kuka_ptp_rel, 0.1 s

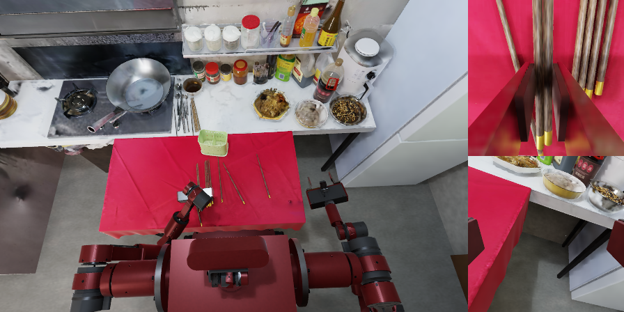R joints 74 -65 -81 -126 18 44 -8, 386 -423 131, 92 0 -40, 13 -95 28, 92. L joints -91 -110 145 -117 21 129 -47, 334 158 45, 11 1 -99, 8 -100 0, 13. Camera 18 -21 1273, 40 0 -92, -4 -100 -2

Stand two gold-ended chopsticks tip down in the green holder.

L: PTP_REL {A1 -0.86, A2 -0.99, A3 -0.30, A4 -0.26, A5 -0.10, A6 1.49, A7 -0.06}
L: GRIP(0.0)
